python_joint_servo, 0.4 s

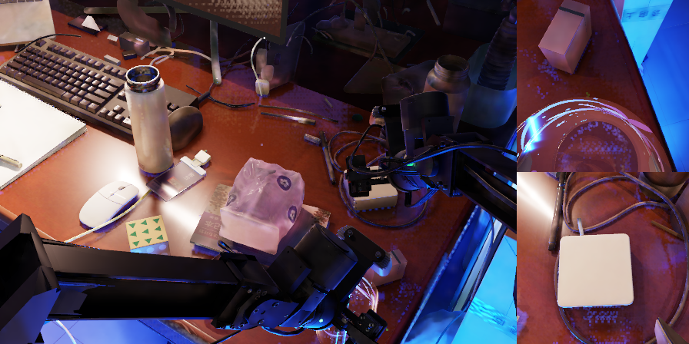R joints 12 119 96 -23 -1 0, 555 -190 95, 66 16 -74, 21 -98 -2, 87. L joints -55 116 80 -9 -7 -6, 329 -125 59, 48 -49 -73, -71 -70 1, 75. Camera -129 -36 719, 74 5 -68, 7 -100 0
right.servo_j([0.205, 2.079, 1.678, -0.403, -0.016, -0.007])
right.gripper.move(0.087)
left.servo_j([-0.953, 2.027, 1.402, -0.157, -0.122, -0.105])
left.gripper.move(0.075)

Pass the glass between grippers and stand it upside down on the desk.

right.servo_j([0.203, 2.082, 1.676, -0.395, 0.003, -0.007])
right.gripper.move(0.088)
left.servo_j([-0.953, 2.020, 1.404, -0.133, -0.131, -0.106])
left.gripper.move(0.088)
